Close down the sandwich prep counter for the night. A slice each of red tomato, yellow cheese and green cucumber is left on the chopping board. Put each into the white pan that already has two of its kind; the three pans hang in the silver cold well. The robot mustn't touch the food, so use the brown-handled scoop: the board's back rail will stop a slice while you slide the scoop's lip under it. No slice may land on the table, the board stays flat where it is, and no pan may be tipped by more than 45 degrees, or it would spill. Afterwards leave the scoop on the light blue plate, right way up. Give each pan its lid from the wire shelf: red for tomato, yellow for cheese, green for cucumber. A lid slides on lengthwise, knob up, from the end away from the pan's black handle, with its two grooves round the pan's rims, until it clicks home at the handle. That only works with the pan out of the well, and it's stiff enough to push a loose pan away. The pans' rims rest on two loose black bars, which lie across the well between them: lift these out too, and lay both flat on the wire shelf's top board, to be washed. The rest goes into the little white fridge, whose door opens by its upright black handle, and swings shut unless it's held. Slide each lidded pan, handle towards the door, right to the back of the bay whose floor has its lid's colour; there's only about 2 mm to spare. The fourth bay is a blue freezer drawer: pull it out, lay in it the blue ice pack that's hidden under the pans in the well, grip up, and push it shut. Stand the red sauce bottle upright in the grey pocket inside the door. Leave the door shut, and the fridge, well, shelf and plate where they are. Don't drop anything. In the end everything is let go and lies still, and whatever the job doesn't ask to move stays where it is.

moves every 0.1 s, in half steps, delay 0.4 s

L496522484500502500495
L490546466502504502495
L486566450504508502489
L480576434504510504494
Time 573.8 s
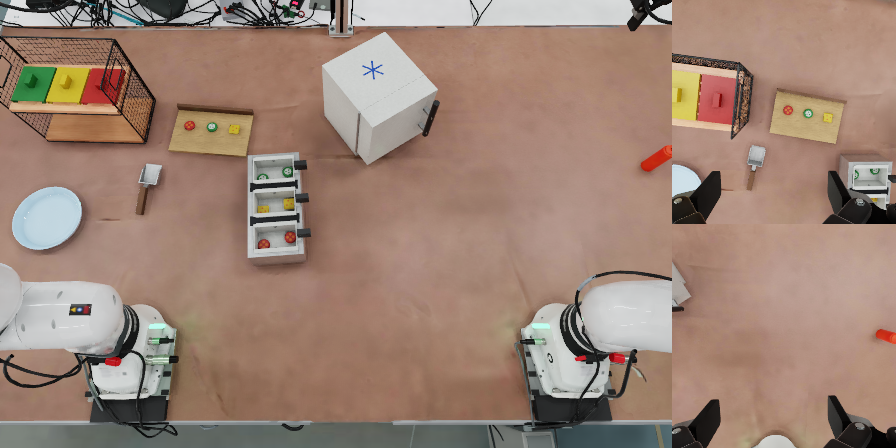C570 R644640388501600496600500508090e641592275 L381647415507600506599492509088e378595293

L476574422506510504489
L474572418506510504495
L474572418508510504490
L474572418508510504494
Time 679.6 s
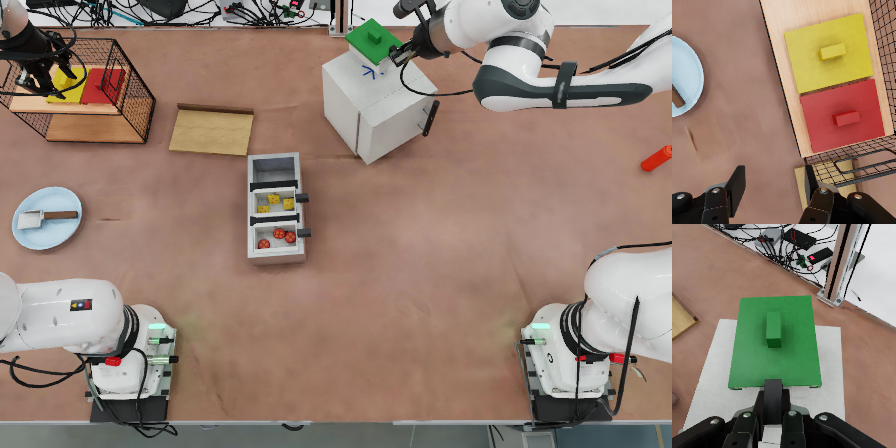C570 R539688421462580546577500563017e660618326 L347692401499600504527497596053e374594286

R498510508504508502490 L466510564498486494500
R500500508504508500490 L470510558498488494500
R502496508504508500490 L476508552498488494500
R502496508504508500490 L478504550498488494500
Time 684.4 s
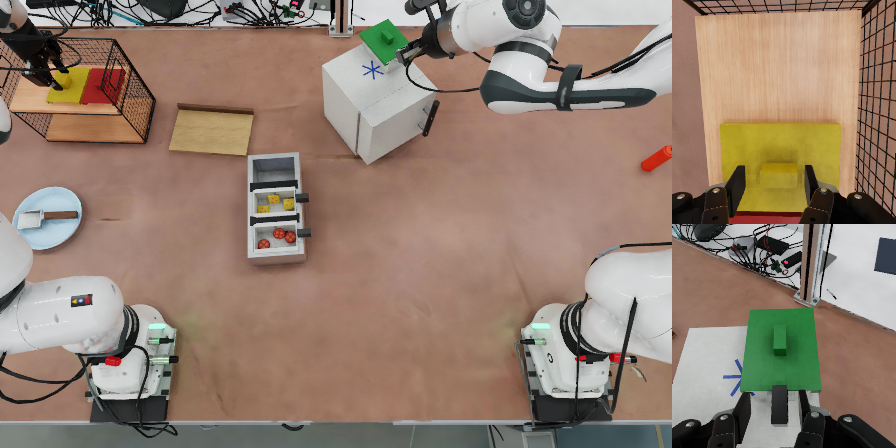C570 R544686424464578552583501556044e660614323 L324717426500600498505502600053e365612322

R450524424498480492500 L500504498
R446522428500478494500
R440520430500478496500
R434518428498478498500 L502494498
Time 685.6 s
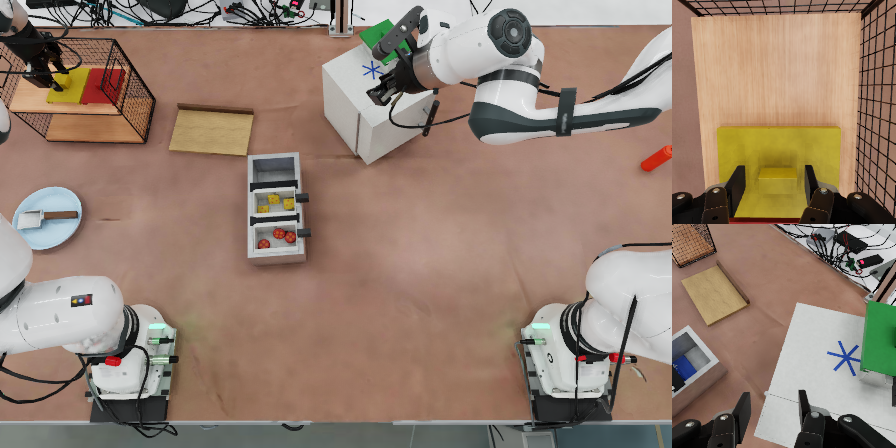C570 R524685394455580540562496578044e659612321 L323718426500600500505500600053e365611321

R426522428494474502500
R426524428496476502500
R426522430496476502500
R426520432496476502500
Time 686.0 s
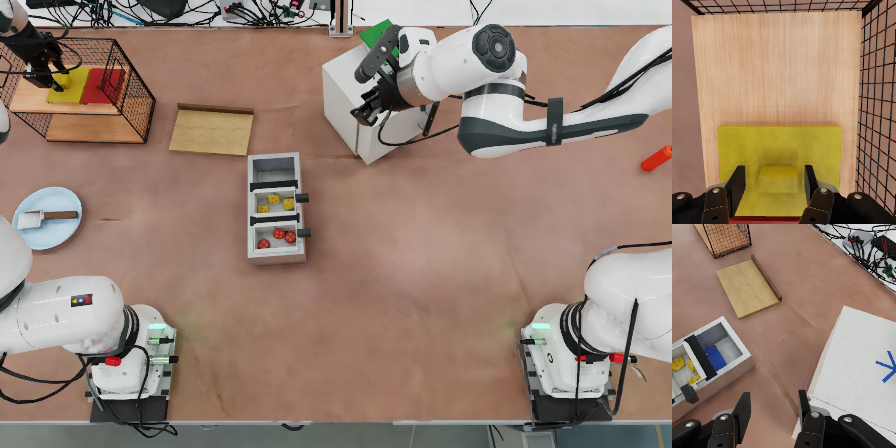C570 R514687383450580533551496586044e656614323 L323718426500600500505500600053e365611321

R426522434496474500500
R424524436496474500500
R426536440496472500500
R428546444496472500500
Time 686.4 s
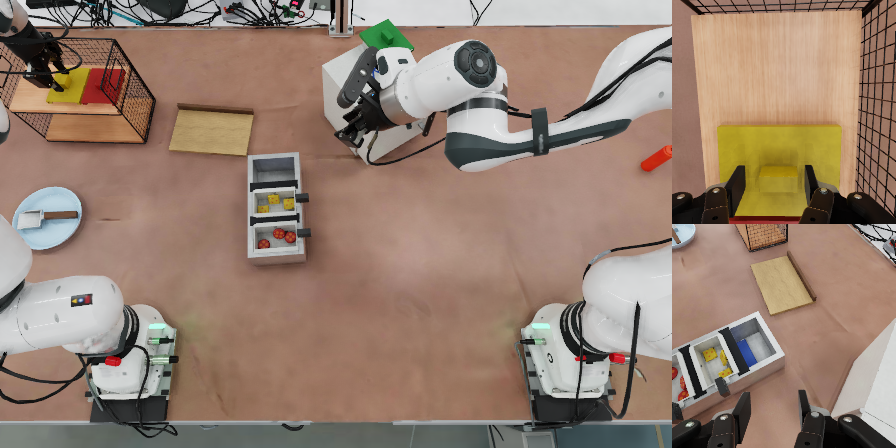C570 R505690371447581526540497592044e652616327 L323718426500600500505500600053e365611321

R434562452496472500500
R440572460496470500500
R448584474496472502500
R454590482496472502500
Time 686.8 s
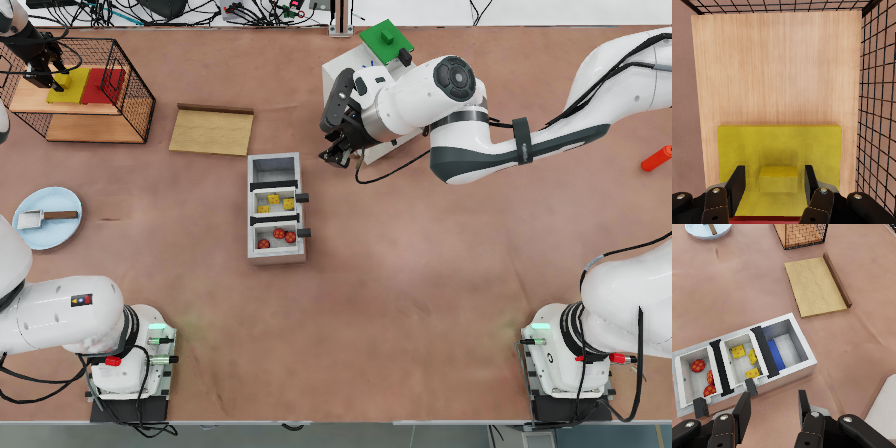C570 R496693361445581518527497596044e646619331 L323718426500600500505500600053e365611321

R460590492496476504500
R464582496498478504500
R468570500500482504500
R472546500502488504500
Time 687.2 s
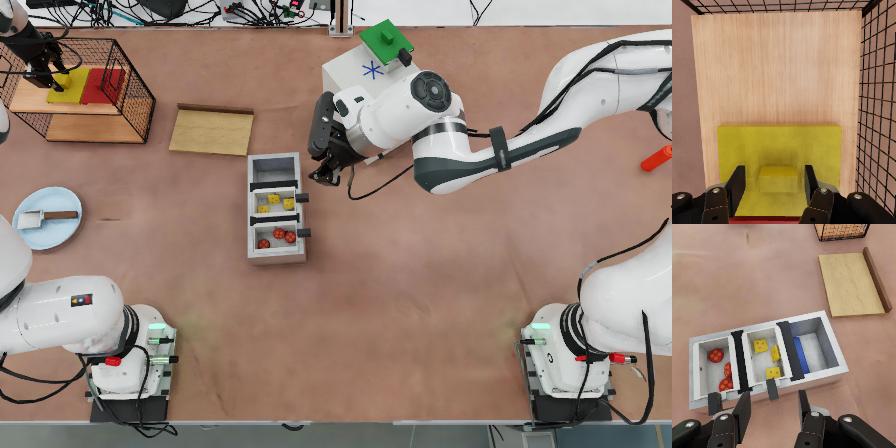C570 R490703354444583509512498599044e640625336 L323718426500600500505500600053e365611321

R476538502502490504500
R478532502504492502500
R480532502504492502500
R480532502504494502500
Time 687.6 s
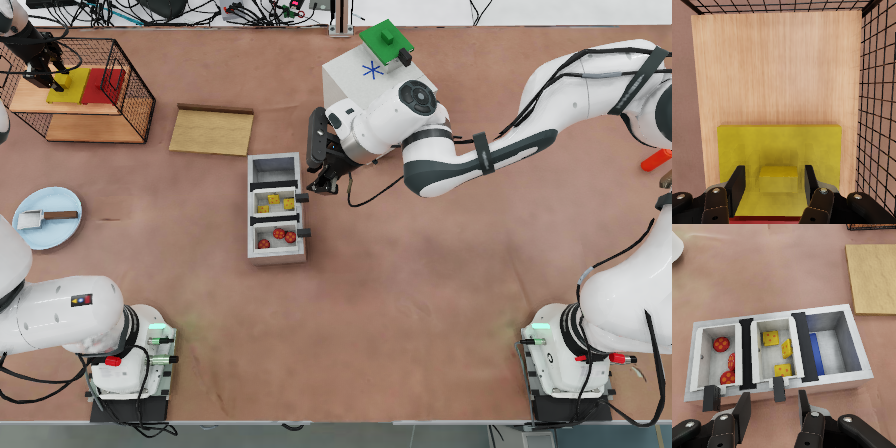C570 R487715353444583500502501600044e637634341 L323718426500600500505500600053e365611321

R480532500504494502500
R480532500504494502500
R480532500504494502500
R480530502504494502500
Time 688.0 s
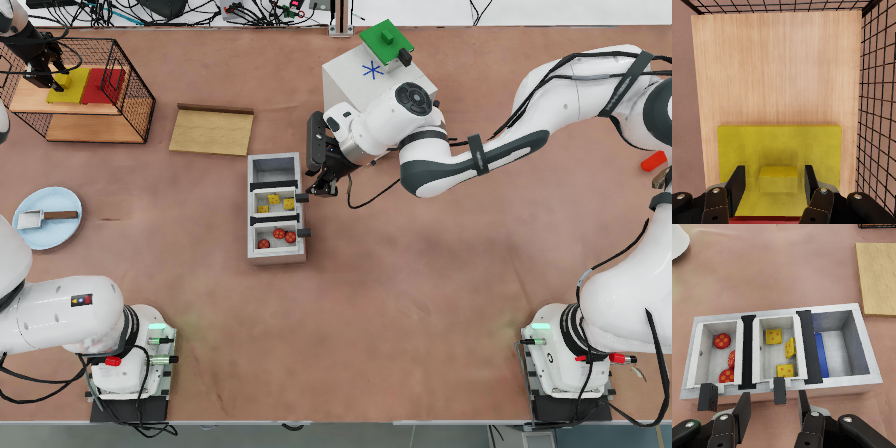C570 R486719353443582497498502600044e636638343 L323718426500600500505500600053e365611321

R482524502
R482518502
R484514500
R486512500
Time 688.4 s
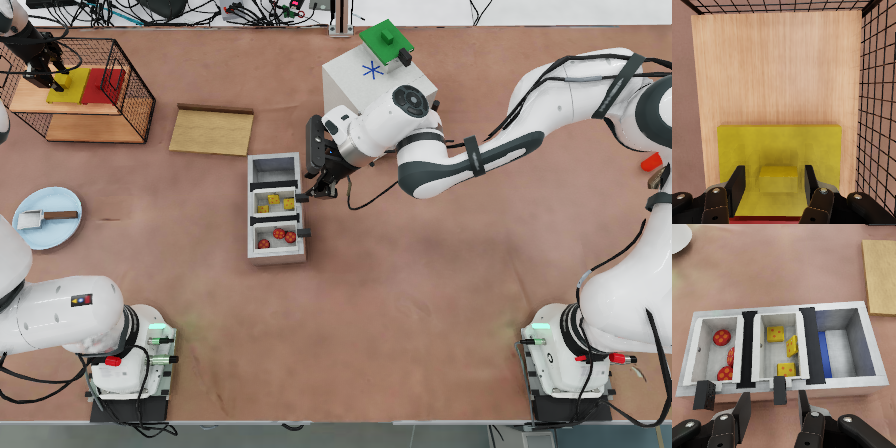C570 R486722353443582496495502600044e636640344 L323718426500600500505500600053e365611321

R486512500
R486512500
R486512500
R490508500
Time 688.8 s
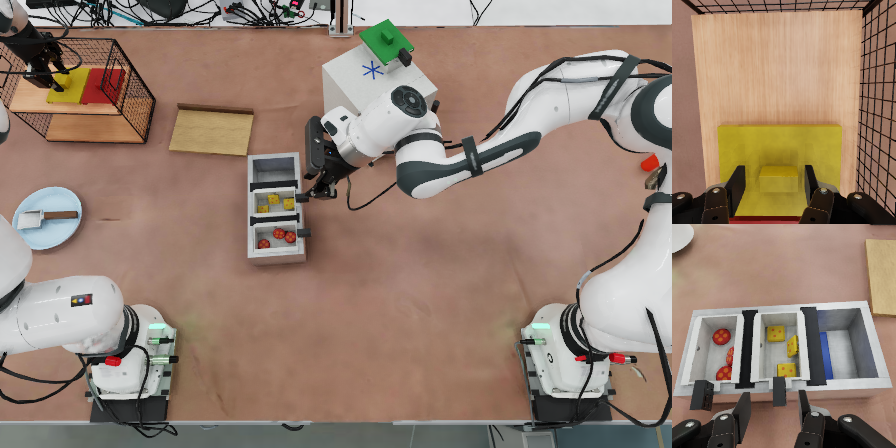C570 R485723353443582495494502600044e635642345 L323718426500600500505500600053e365611321

R494504500
hold
hold
R504498502
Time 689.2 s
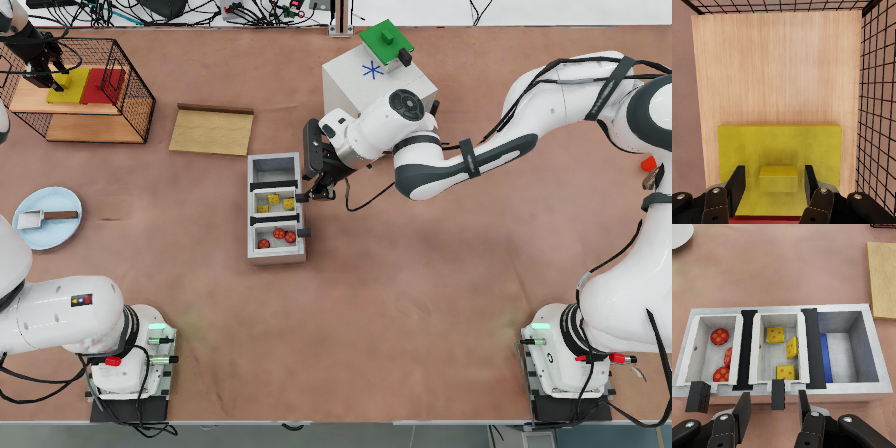C570 R484724353443582496492500600044e634643345 L323718426500600500505500600053e365611321

R504498500
R504498500
R504498500
R504498500
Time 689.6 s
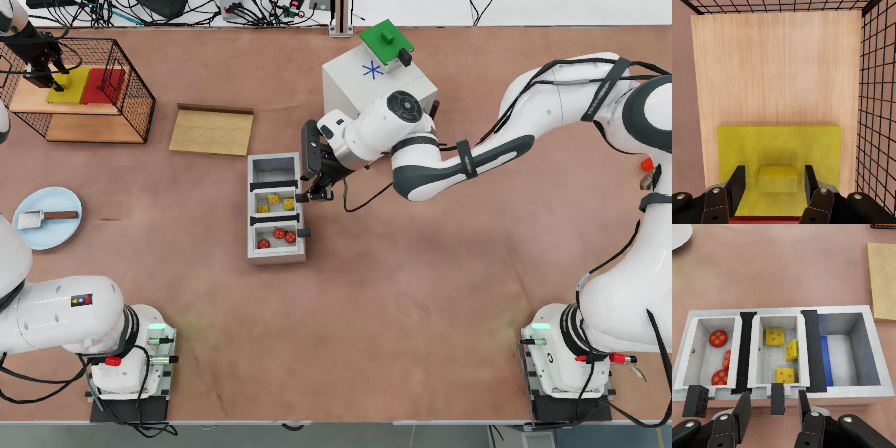C570 R483725353442582496493500600044e633643345 L323718426500600500505500600053e365611321

R504498500
R504498500
R504498500
R500522500500500498494 L500500498500500500460
R496544498500500498494 L500500498500500500460
R492562498500500500492 L500500498500500500460
R486570494 L500500498500500500466
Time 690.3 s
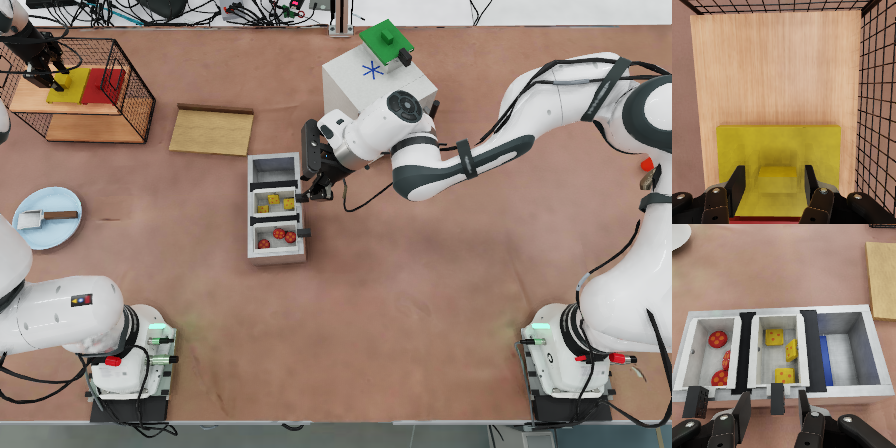C570 R483725353442582496493500600044e633643345 L323718426500600500505500600053e365612321

R482562492 L500500498500500500468
R478552494 L500500498500500500468
R478542498 L500490498500500500468
R478538500 L500480498
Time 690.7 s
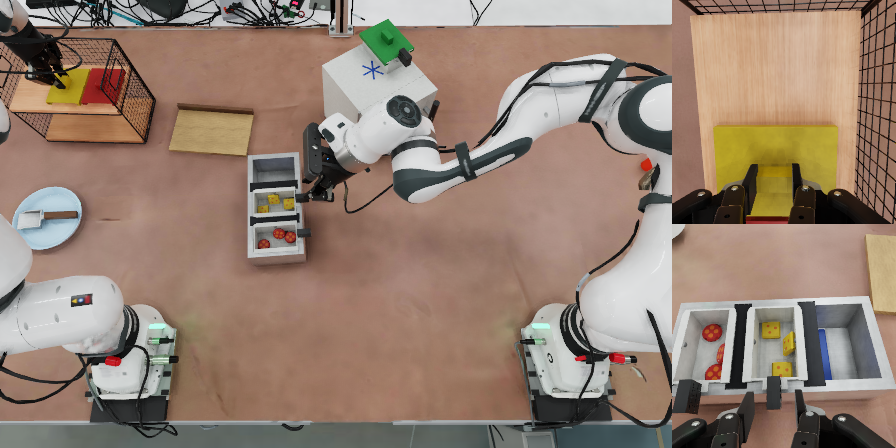C570 R484730354443582497494499600037e632644346 L323718427500600500505500600032e365612321

R480528500 L500480498
R484518500 L500472500
R486512500 L500470498
R488508500 L500468496
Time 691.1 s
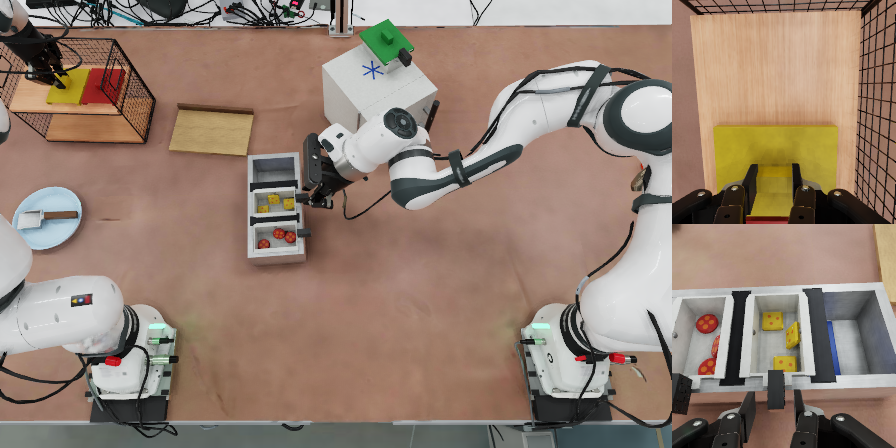C570 R483737353443582497493500600036e630648347 L323718426500600499505501600032e365612321

R488508500 L500468496
R488508500 L500466494
R490508500 L500466494
R492506500 L500472494
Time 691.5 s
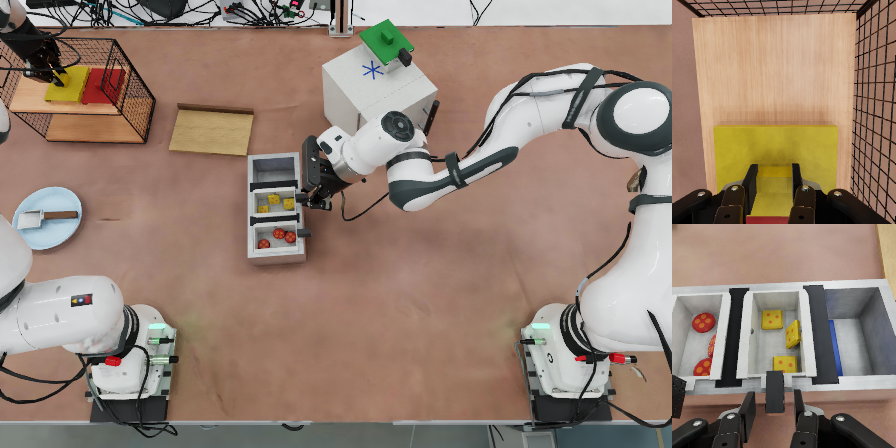C570 R482739353443582496493500600036e628649347 L323716427500600499505501600032e365611321

R494504500 L498478494
L498484492
L498488492
L498488492
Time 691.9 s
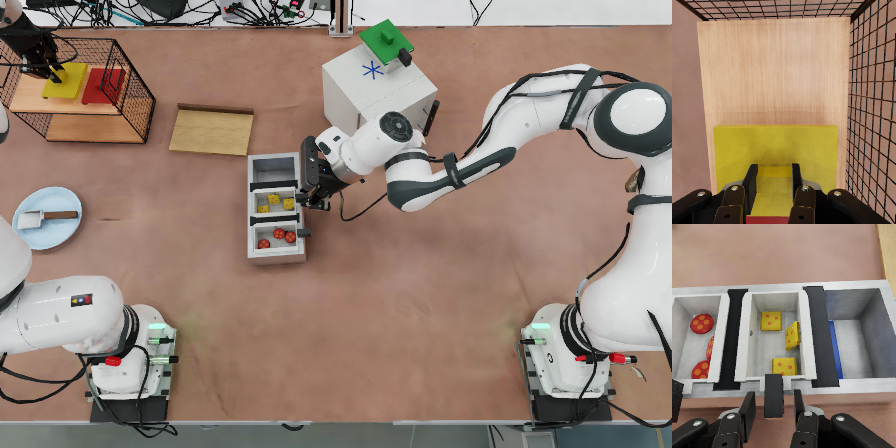C570 R481740353443582496493500600036e628650347 L324713427501600499505501600032e365611321

L498488492
R504498500 L498490492
R504498500 L498492494
R504498500 L498496494
